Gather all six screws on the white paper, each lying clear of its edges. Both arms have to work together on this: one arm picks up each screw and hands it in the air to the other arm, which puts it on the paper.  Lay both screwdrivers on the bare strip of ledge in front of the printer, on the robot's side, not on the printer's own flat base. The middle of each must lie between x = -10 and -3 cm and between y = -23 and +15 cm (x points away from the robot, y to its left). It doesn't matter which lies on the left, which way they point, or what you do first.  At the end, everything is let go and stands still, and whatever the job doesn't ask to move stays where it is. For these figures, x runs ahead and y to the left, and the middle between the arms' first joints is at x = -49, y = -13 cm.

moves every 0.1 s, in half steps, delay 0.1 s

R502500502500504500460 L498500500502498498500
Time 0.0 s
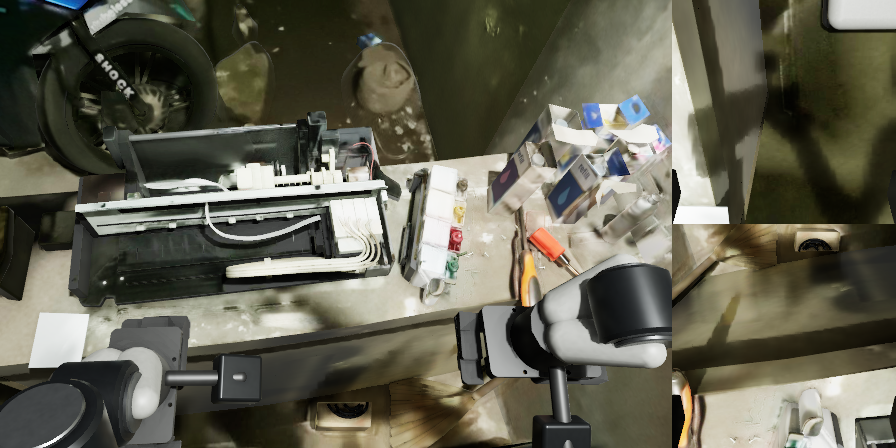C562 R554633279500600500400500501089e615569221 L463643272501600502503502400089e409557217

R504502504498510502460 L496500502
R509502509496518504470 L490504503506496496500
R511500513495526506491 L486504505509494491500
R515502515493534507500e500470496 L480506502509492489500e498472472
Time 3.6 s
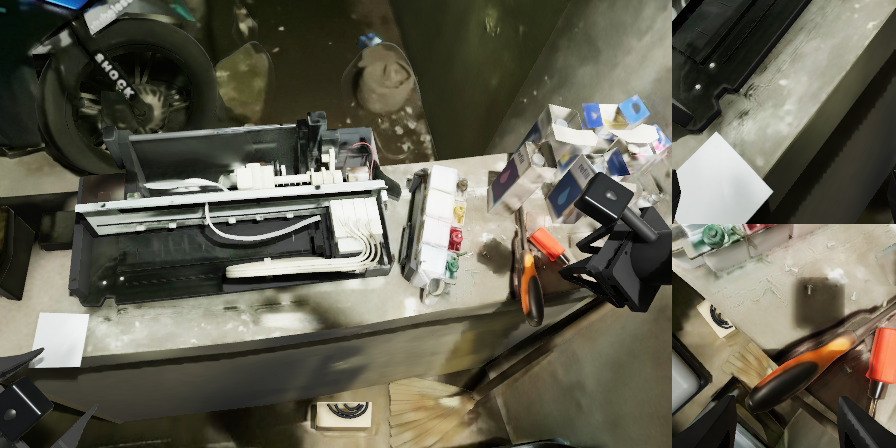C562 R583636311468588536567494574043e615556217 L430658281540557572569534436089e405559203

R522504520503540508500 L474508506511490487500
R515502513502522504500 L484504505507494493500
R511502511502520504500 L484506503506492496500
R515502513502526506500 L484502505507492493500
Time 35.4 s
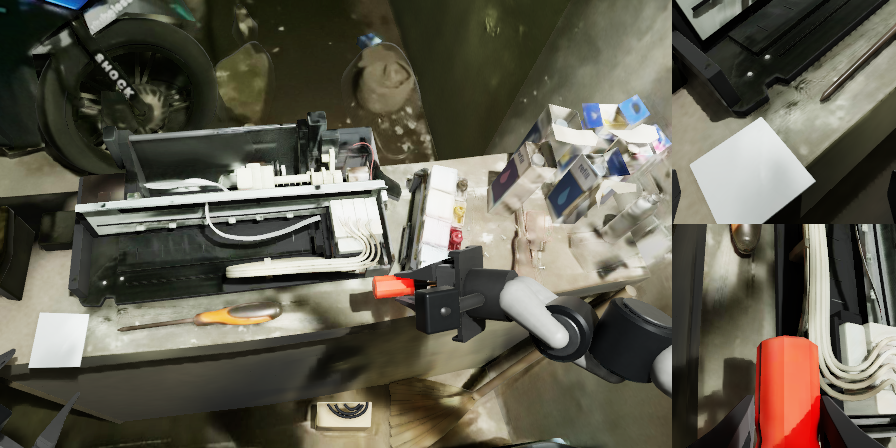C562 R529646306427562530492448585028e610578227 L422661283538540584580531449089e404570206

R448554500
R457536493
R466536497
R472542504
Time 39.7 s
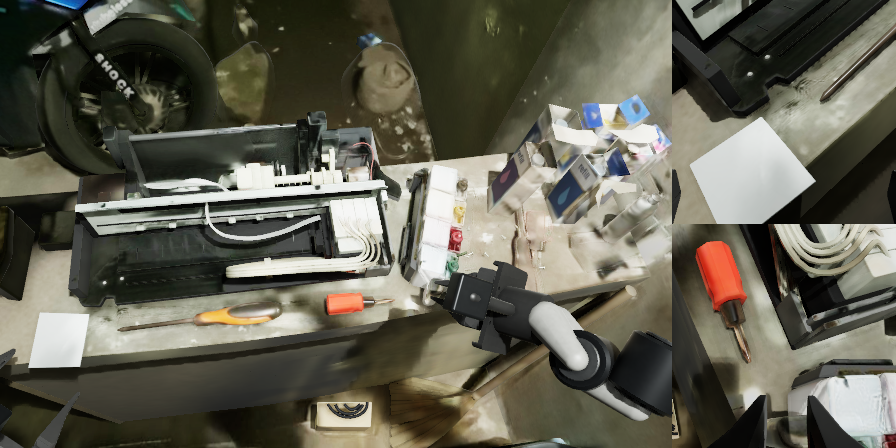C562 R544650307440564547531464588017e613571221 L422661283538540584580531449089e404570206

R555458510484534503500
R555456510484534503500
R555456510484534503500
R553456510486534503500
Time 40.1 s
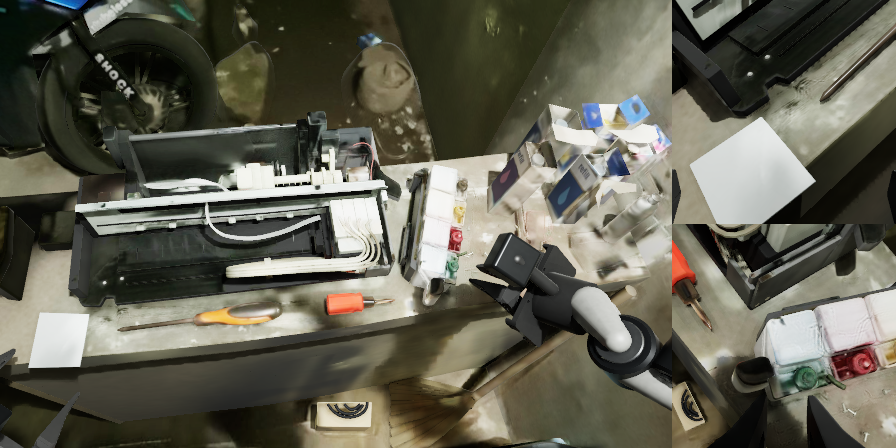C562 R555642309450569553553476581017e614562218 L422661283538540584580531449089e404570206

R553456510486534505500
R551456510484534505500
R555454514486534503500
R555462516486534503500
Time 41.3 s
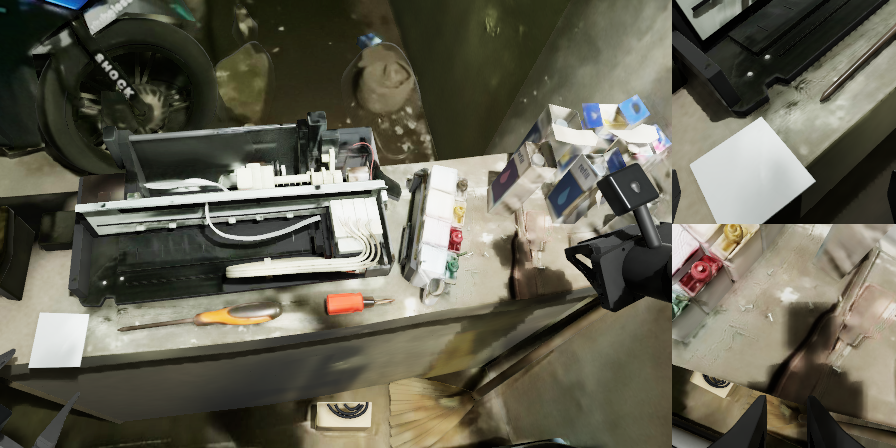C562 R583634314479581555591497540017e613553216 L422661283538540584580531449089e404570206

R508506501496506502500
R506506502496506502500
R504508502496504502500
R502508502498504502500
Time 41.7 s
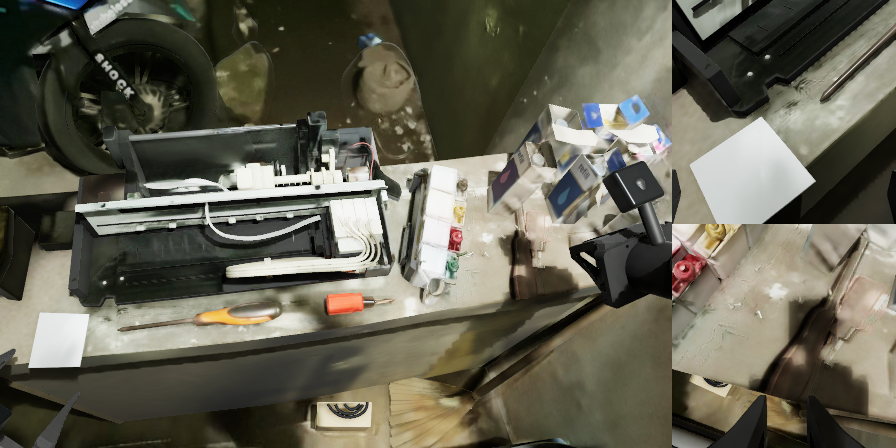C562 R585635314480582554593498537017e613554217 L422661283538540584580531449089e404570206

R504510502498504502500
R502508502
R500504502
hold
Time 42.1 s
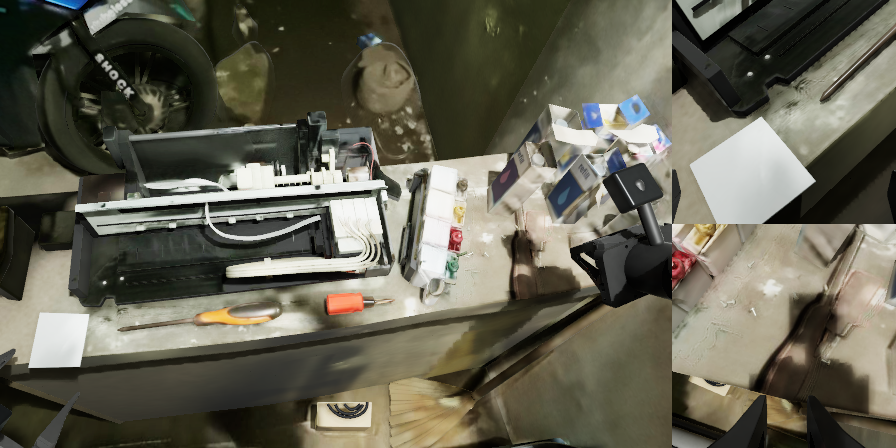C562 R586637315481582554593498536017e613555218 L422661283538540584580531449089e404570206

hold
hold
hold
Re512522495
Re521540492
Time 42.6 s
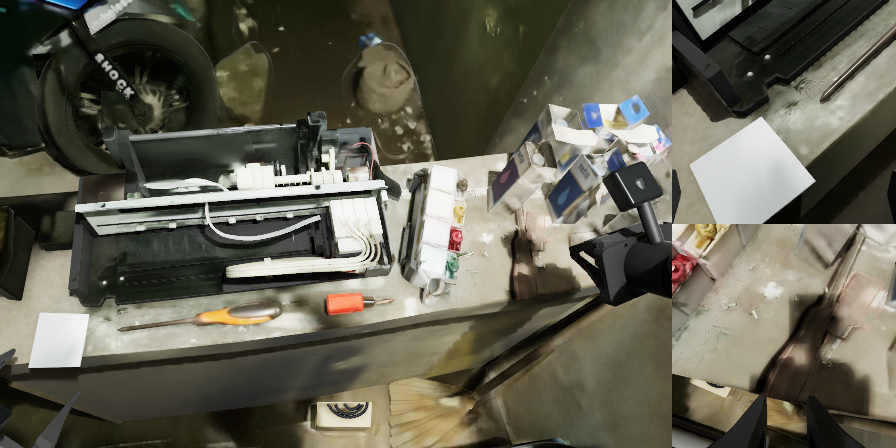C562 R586635316480581555594499535017e614556218 L422661283538540584580531449089e404570206

R498522480494502500500e521542488
R503552460486502499500e513534493
R497548464486500501500
R498526480492498499500
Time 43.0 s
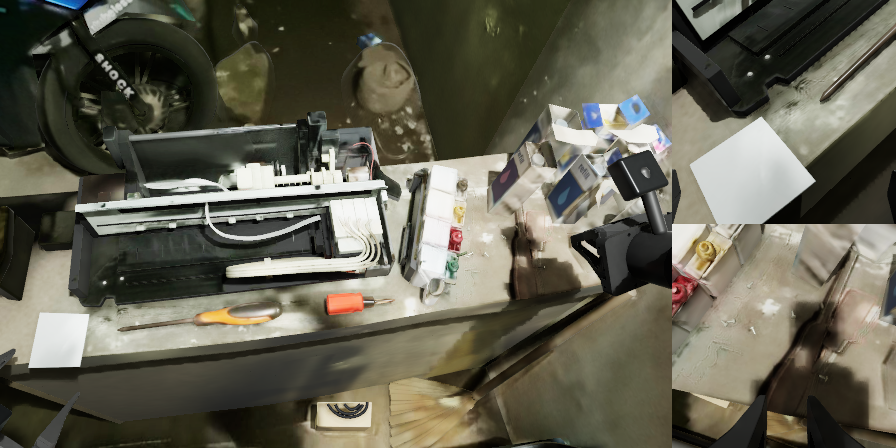C562 R586635317480581555594499534017e617562217 L422661283538540584580531449089e404570206

R499508492
hold
hold
hold
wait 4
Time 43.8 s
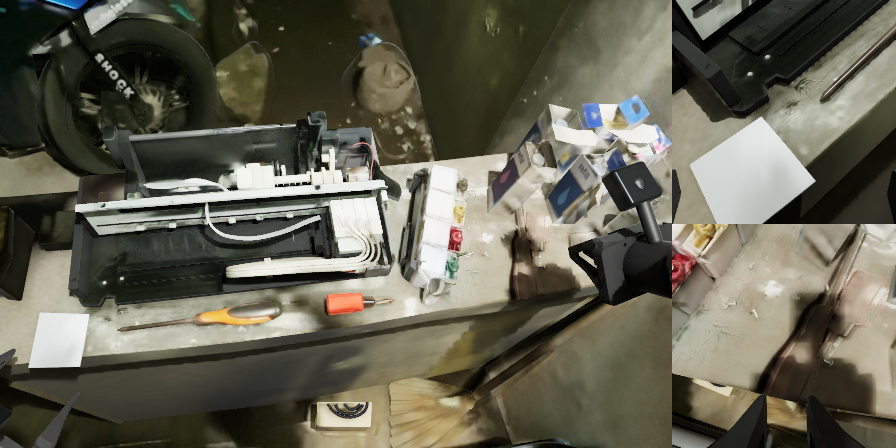C562 R586637315481582553594500534017e617563217 L422661283538540584580531449089e404570206

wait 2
R496502502e500506500
R491502513504496504500e502518500
R485494531513494509500e502536500
R487498541517490509500e502552498
R481522534515488513500e500572498
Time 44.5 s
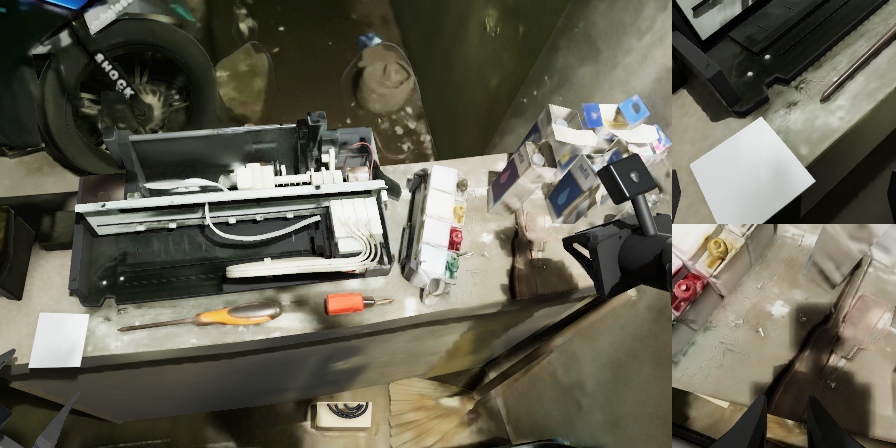C562 R583636319477579557592499540017e617567217 L422661283538540584580531449089e404570206

R477522538517488515500e496584496
R482514544521488514500e490592495
R486514545523490512500e483598493
R491524539519490512500e475602490
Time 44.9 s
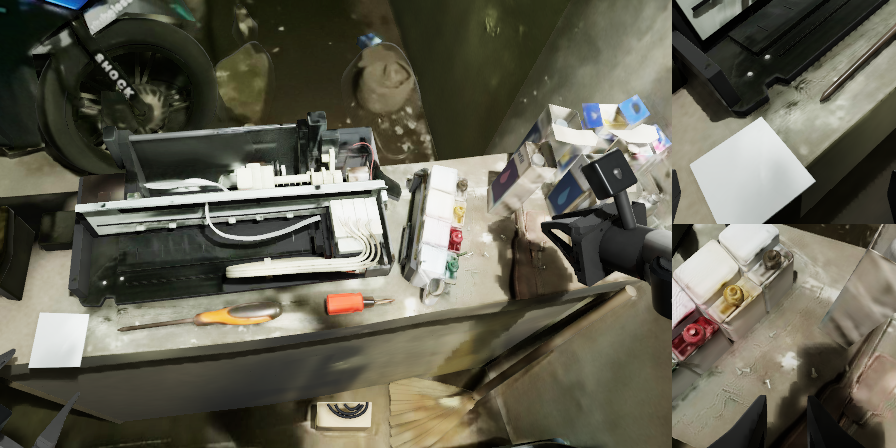C562 R579639326465569563587499549017e616583216 L422661283538540584580531449089e404570206

R496532530517492513500e467604489
R506536526515496509500e461600485
R507546515511498507500e455596484
R513554507509500507500e451588484
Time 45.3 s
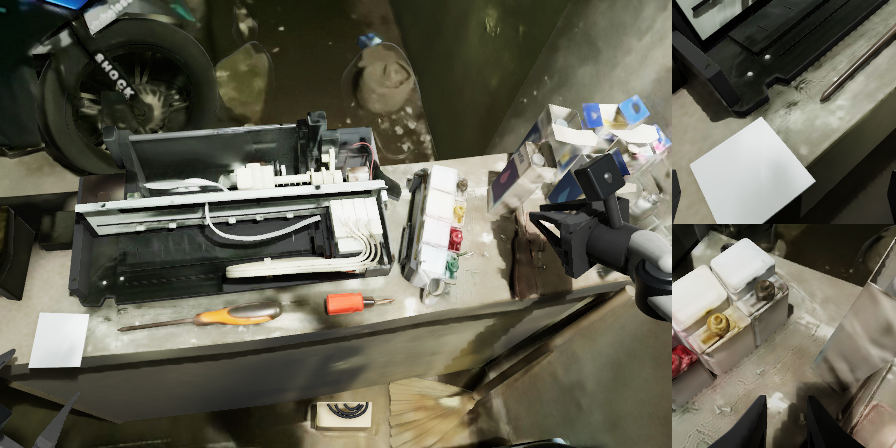C562 R579646333457559569583497555017e608605214 L422661283538540584580531449089e404570206

R516556501505500508500e448578482
R516560495e449568486
R513556491e451558488
R511548489498504504500e459546487
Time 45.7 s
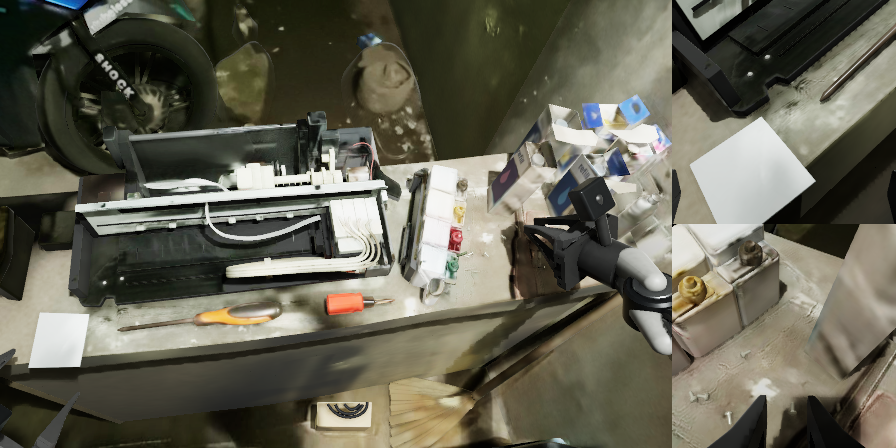C562 R582656333455556569583497556017e600617211 L422661283538540584580531449089e404570206

R511540489496504504500e467532491
R507524493e480520496
R508510497e492508497
R506502500
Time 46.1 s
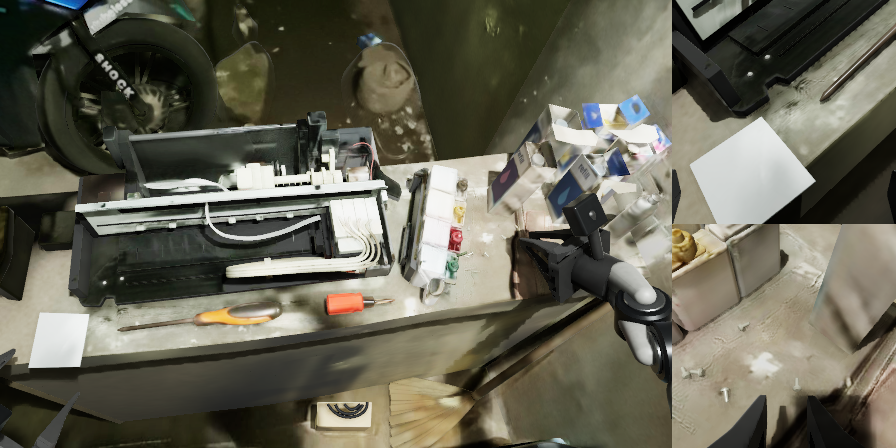C562 R582662331455557569583499555017e595623210 L422661283538540584580531449089e404570206

R508504499
R508504499
R508504499
R506504500
R506502500
R504500500
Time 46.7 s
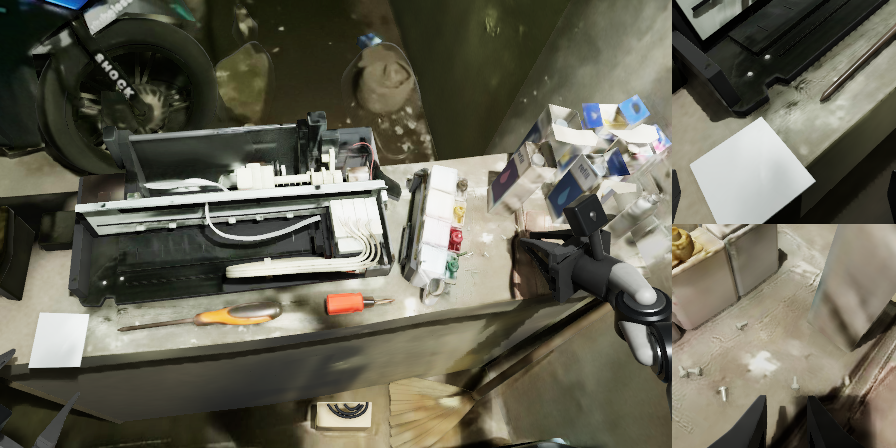C562 R583662331455557569584499555017e595623210 L422661283538540584580531449089e404570206

R504502500
hold
hold
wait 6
R500502500 L506498505498500496460
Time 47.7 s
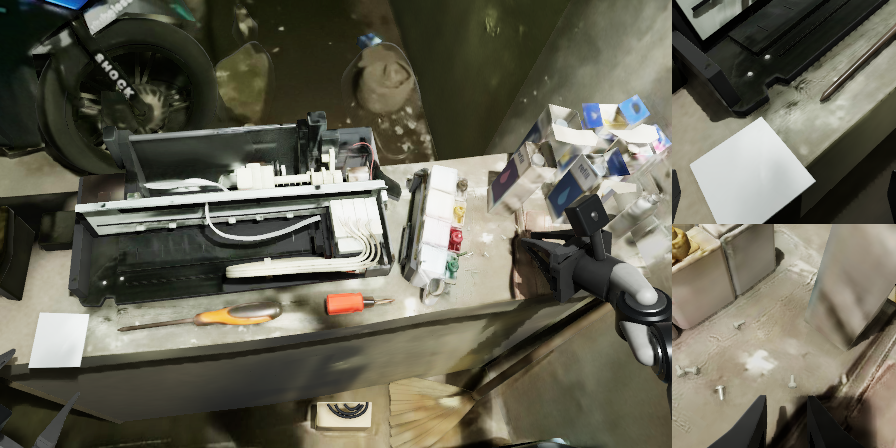C562 R583662331455557569584499555017e594623210 L422661283538540584580531449089e404570206

R500506500 L513496511498502494460
R496512502 L526490520493508491460
R494518504 L539482531491512489460
R493520511 L552472542491514485473
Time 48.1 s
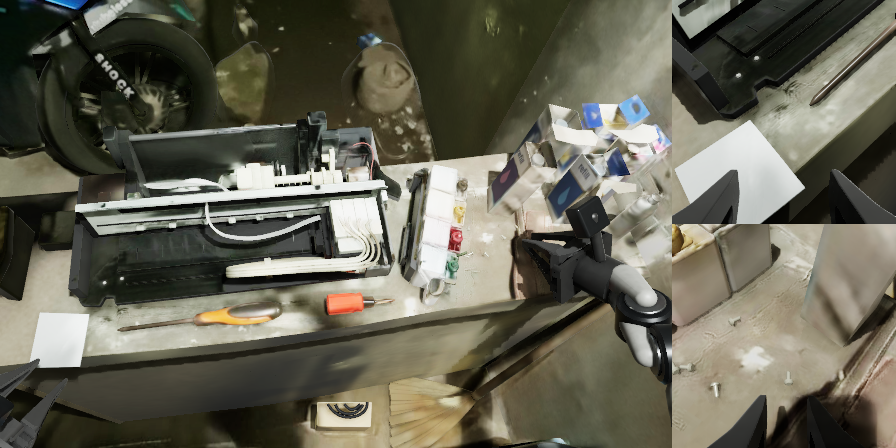C562 R584664331456556570584500554017e594624210 L424661284542542581580525446030e404569206

R491518517 L556472546490516481490
R493502517 L539482531495510486500
R493500515 L532484525495508490500
R495504514 L536486525491510489500
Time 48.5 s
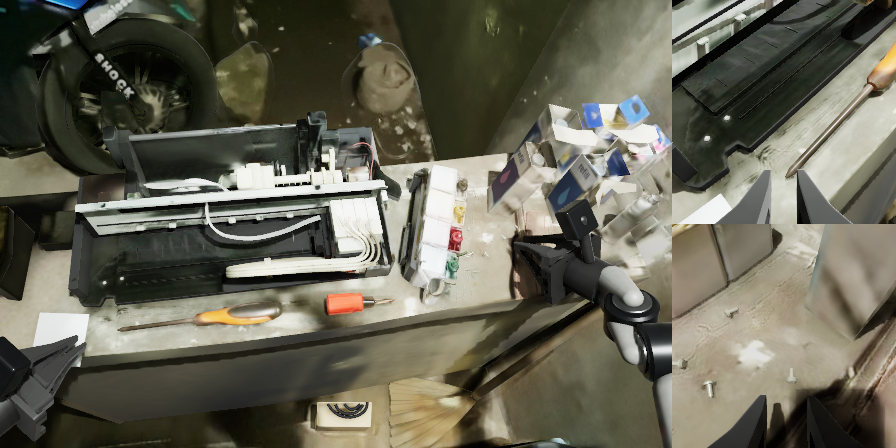C562 R583668332455557569584500554017e593624212 L432657291552542574577514438010e405568207

R493508515 L541480531493512487500
R495502510 L526482524497506492500
R495500510 L521490514498504494500
R497500510 L521492512495506492500
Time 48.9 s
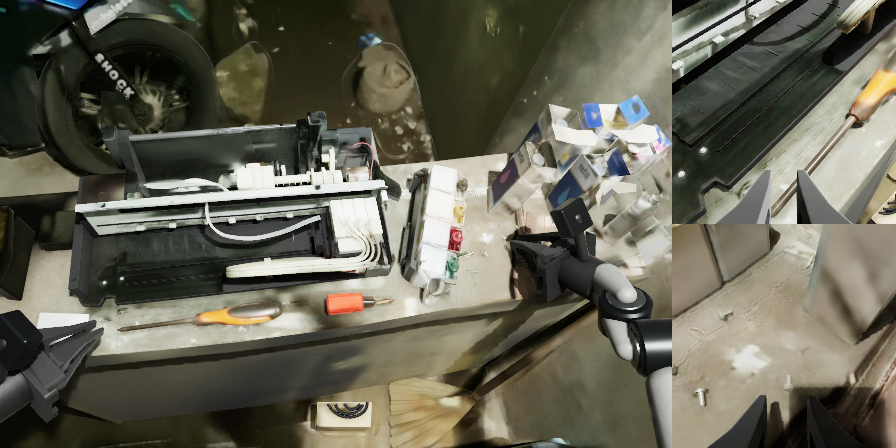C562 R582670334455557569584500554017e592624214 L438655295559542570574506433010e405568209

R495502508 L523490514495506492500
R497500508 L517488517498504494500
R497500506 L517490513500504496500
R497498506 L515492511500504496500
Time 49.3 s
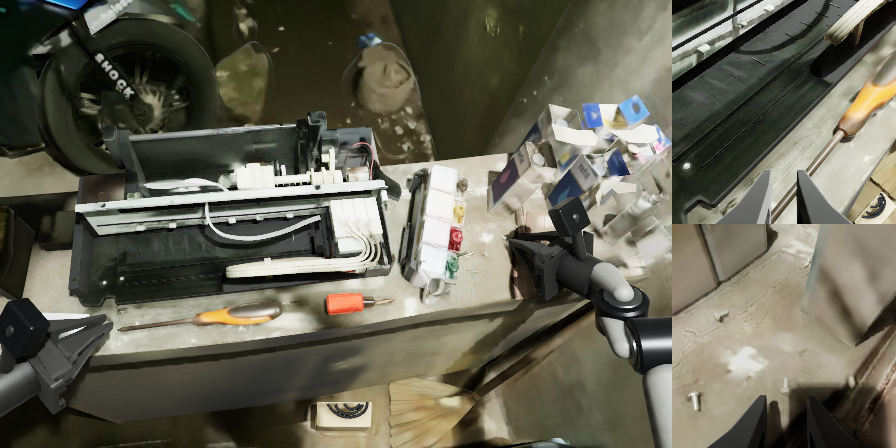C562 R582671335455557569584500554017e592624214 L440654297562541567573501431010e405569210

R497498506 L513492509
R497498506 L511492509498502496500
R496500504 L513492509498504496500
R496500504 L515492511
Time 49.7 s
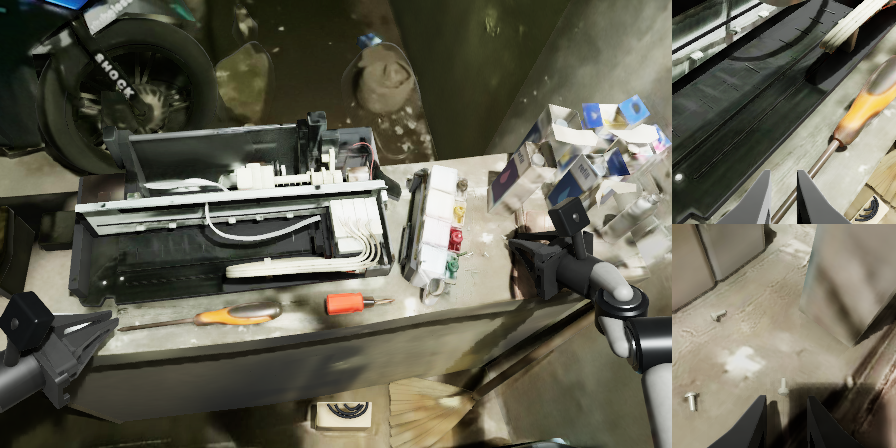C562 R582671335455557569584500554017e591624215 L442653298564541565571499430010e405569210

R496500504 L511494507
R496498504 L506496503
R496496504 L504496504
R497496506 L504496504
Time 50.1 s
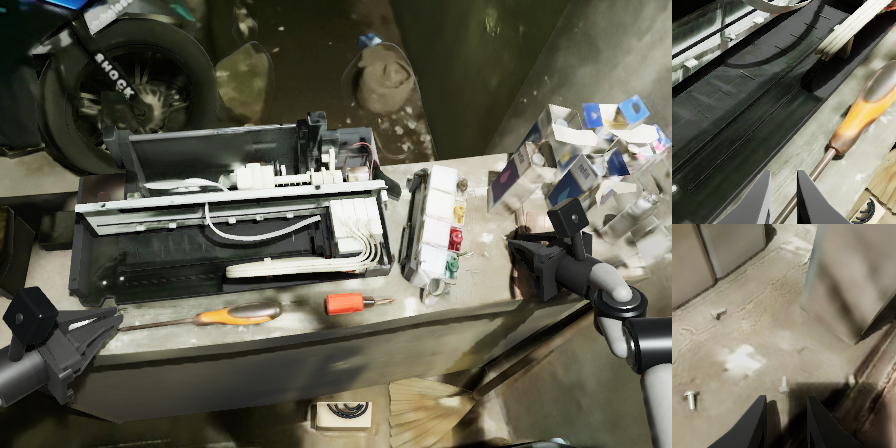C562 R582671335455557569584500554017e591624215 L443653299565541564571499429010e405569211

R497496506 L502496504
R496496504 L504496504
R496496504 L504496504
R496496504 L504496504
R496496504 L504496504
R496496504 L502496504
R496496504 L502496502
R496498504 L502496500
R498496502 L502498500
L502498500
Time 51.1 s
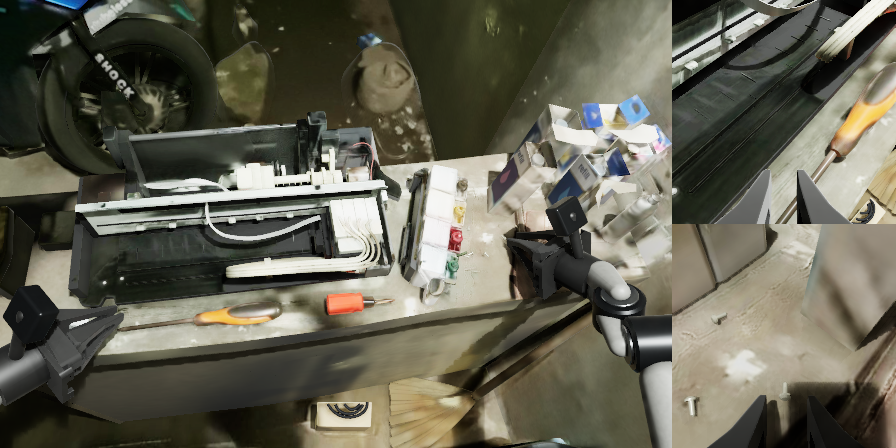C562 R582671335455557569584500555017e591624215 L443653299565541564571499429010e405569211

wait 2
R498502504
R497504506
R495504508
R497504508
R495504508
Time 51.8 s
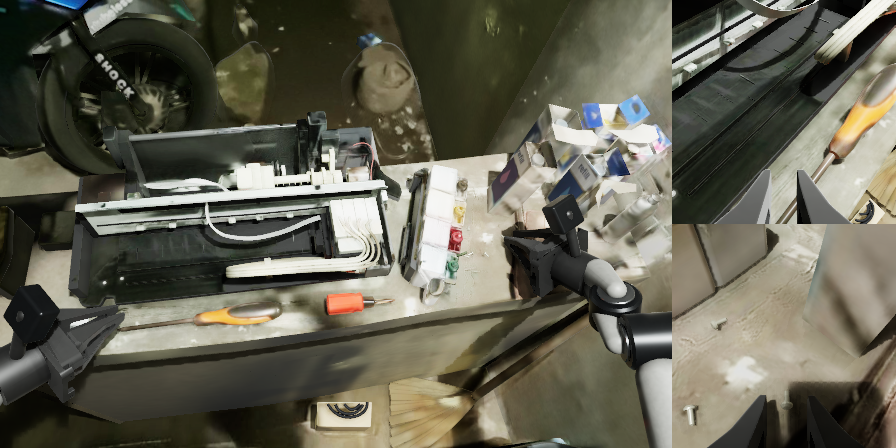C562 R581672336455557569584500555017e591624216 L444652300565540564571499429010e405569211

R495504508
R498504504
R500504502
R500506502
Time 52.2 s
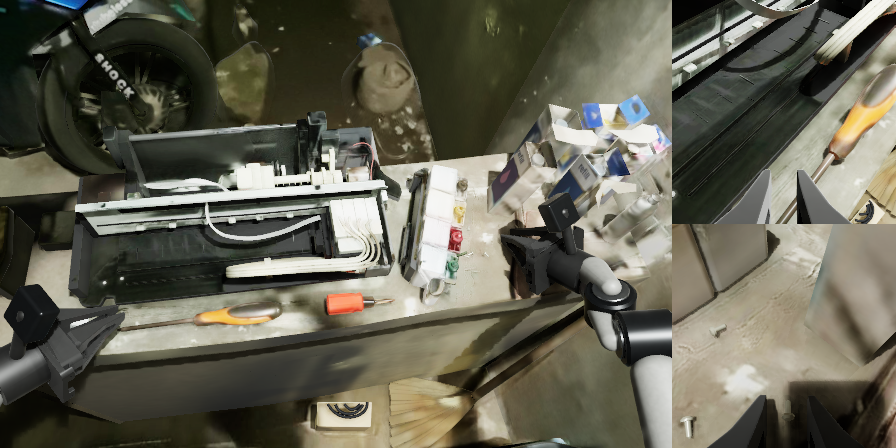C562 R580672337455557569584500555017e590624217 L444652300565540564570499429010e405569211

R500506502
R500506502
R502504502
R500506500
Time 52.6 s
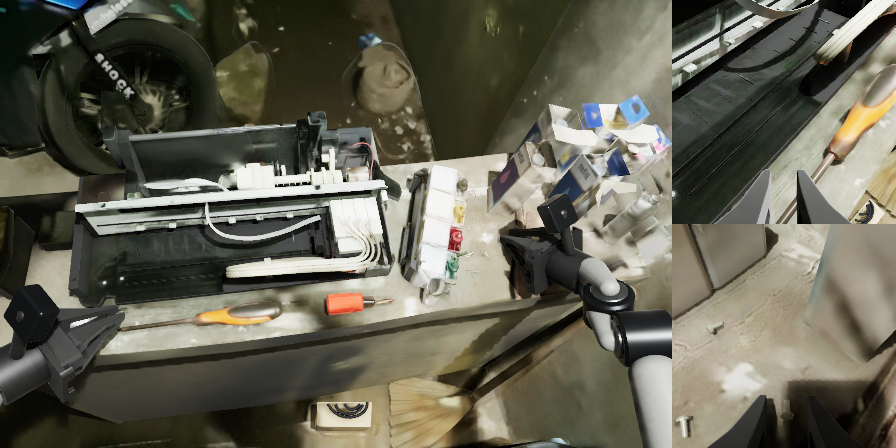C562 R580673337455557569584500554017e590624218 L444652300565540564570499429010e405569211

R500506500
R500506500
R500506500
R500506502
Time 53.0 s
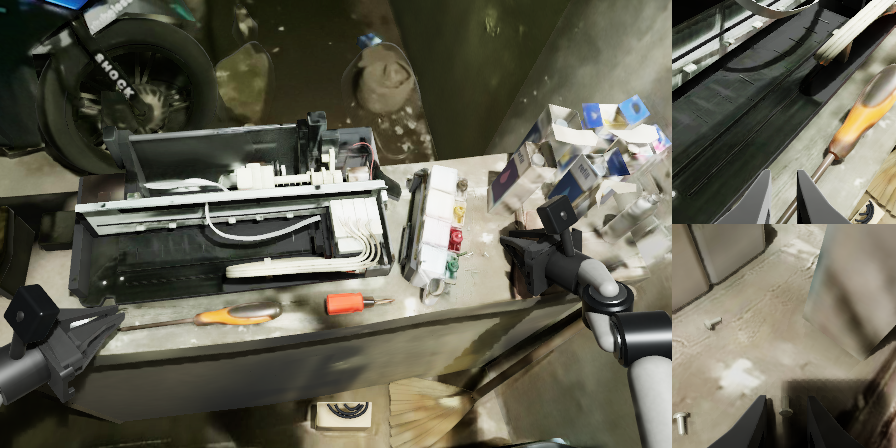C562 R581674337455557569584500554017e590625218 L444652300565540564570499429010e405569211

R500508500
R500500500
hold
hold
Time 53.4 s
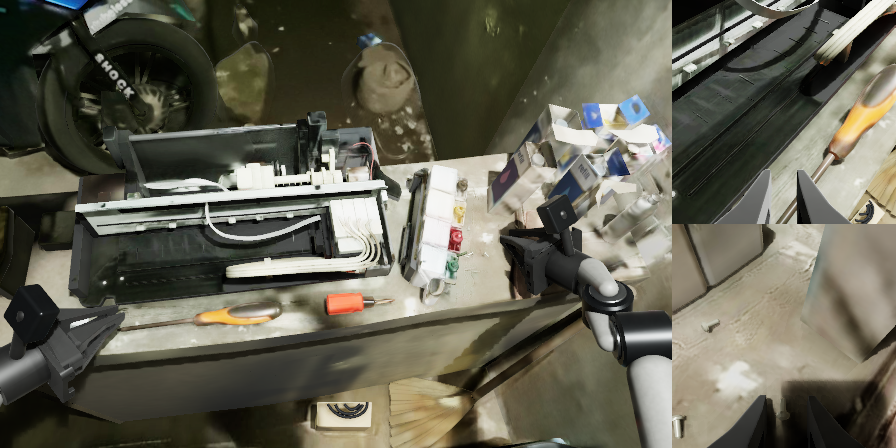C562 R581674338455556570584499554017e589624218 L444652300565540564570499429010e405569211

hold
R500500500500500500495
R500500500500500500495
R500500500500500500494
R500500500500500500495
R500500500500500500495
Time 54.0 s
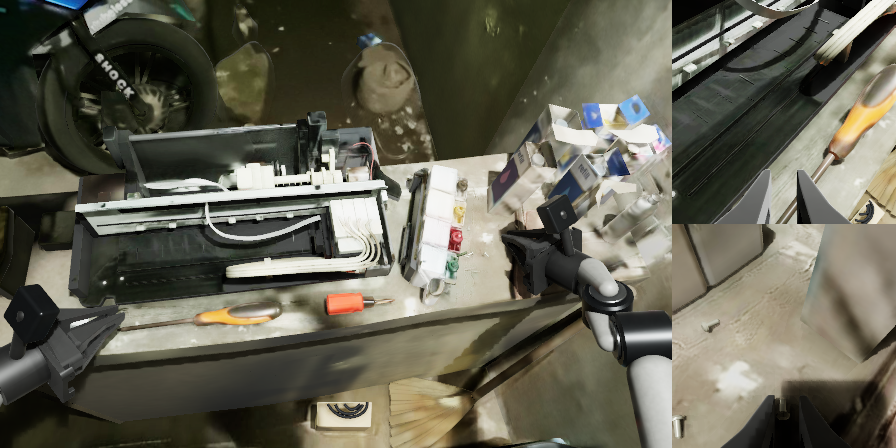C562 R581674338455556570584499554008e589624218 L444652300565540564570499429010e405569211

R498500500500500500495
hold
hold
hold
R500500500500500500506
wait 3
R500500500500500500515
R500500500500500500515
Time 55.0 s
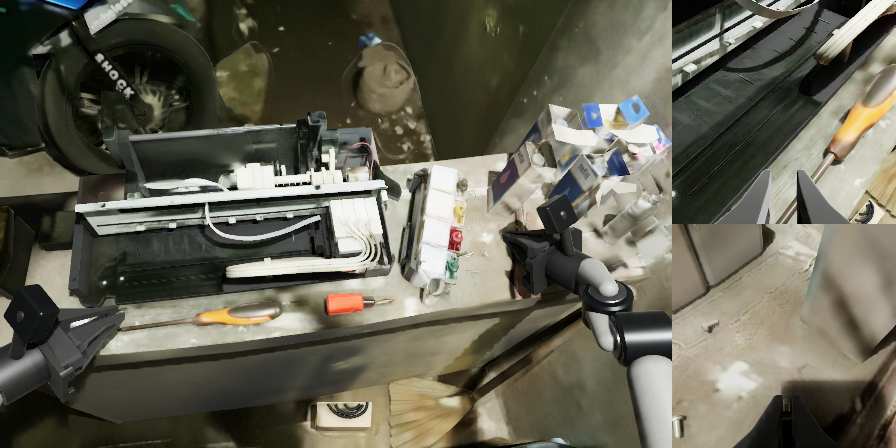C562 R581674338455556570584499554006e589624218 L444652300565540564570499429010e405569211

R500500500500500500509
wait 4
R500498500
R500494498
R500492498
